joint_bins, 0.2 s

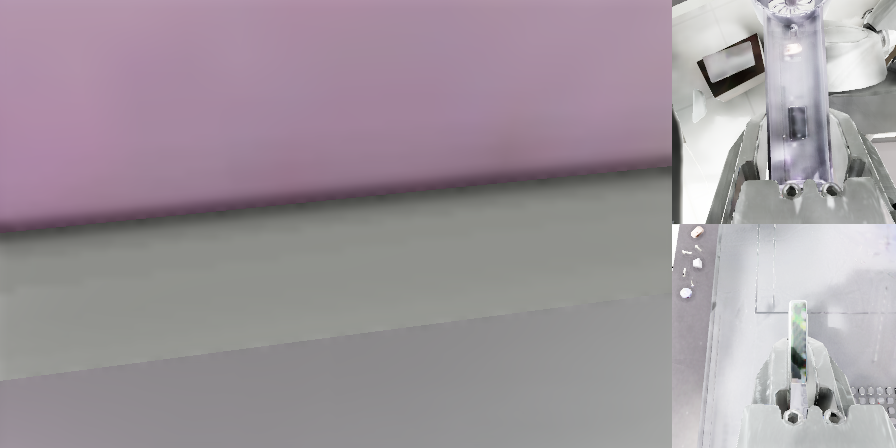R joints -31 -27 42 -14 10 43 48, 231 32 60, 4 73 -68, 100 -4 2, 10. L joints 71 9 9 -18 8 -13 -34, 16 158 -29, 61 -26 -75, -38 -92 1, 38. Camera 636 -47 394, -82 19 -54, 23 97 0

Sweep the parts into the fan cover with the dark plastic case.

118 132 150 124 152 130 95 0 128 128 128 128 128 128 128 0
